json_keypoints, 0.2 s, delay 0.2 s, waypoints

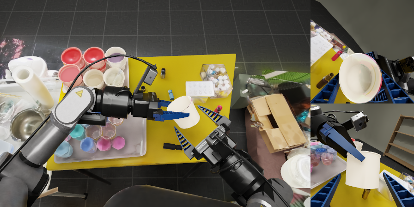R 372 -56 133, 66 74 -16, 75 -62 24, 89. L 391 -30 149, 16 -98 -12, -65 -19 73, 75. Camera 137 0 716, 42 8 -91, 19 -98 0
{"right": {"points": [293.6, -144.2, 152.9, 331.3, -22.2, 120.1, 413.4, -89.6, 146.1]}, "left": {"points": [372.0, 88.0, 162.5, 360.0, -38.8, 183.3, 422.1, -20.5, 113.9]}}

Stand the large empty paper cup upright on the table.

{"right": {"points": [267.8, -230.0, 181.5, 301.9, -111.3, 134.8, 386.3, -179.5, 153.0]}, "left": {"points": [373.2, 92.8, 181.8, 356.6, -34.4, 189.5, 422.5, -13.3, 128.7]}}
